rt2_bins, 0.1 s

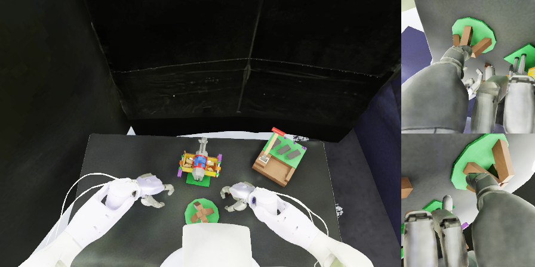R 389 -91 68, -20 44 -88, -98 -17 13, 38, tips -43 -79 196, -40 -124 195, -18 -81 94, 4 -77 91, 19 -89 78. L 386 165 160, -19 -29 -94, 85 -53 0, 37, tips -45 78 196, -43 124 195, -19 77 97, 5 76 97, 19 85 80. Camera 75 38 1285, 47 -2 -88, -2 -100 1

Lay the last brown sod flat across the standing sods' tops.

0 136 124 124 113 118 136 148 128 128 128 128 128 128 128 128 128 128 128 128 128 128 128 128 128 128 128 128 128 148 128 128 128 128 128 128 128 128 128 128 128 128 128 128 128
